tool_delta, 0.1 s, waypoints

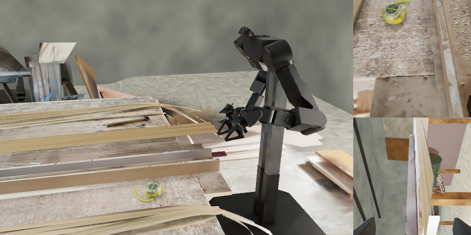R 285 778 2139, -89 0 -45, 0 100 0, 62. L 204 600 1413, -80 54 -24, -20 14 97, 99. Base. Camera 803, 0 34 94, 100 0 0

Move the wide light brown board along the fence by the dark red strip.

R500500500501500500499 L500500501500501501500 B509505497
